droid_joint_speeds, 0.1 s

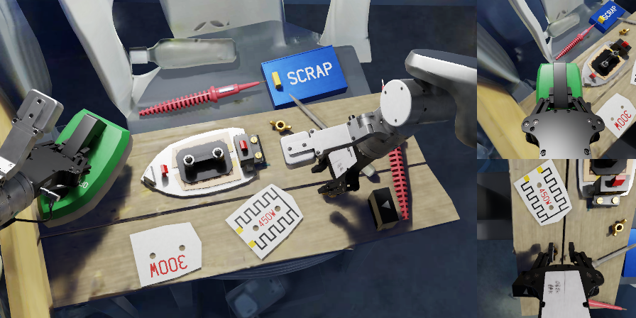R joints 96 46 -122 -94 47 23 44, 404 -134 112, -2 39 -92, 100 3 -1, 28. L joints -67 70 81 -101 -71 34 -13, 502 230 191, 54 -46 -71, -65 -76 0, 22. Camera 124 68 1119, 32 -7 -95, -22 -97 0

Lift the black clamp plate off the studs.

[-0.01, -0.53, 0.15, 0.30, 0.19, 0.29, 0.04, 0.60, 0.00, 0.00, 0.00, 0.00, 0.00, 0.00, 0.00, 1.00]
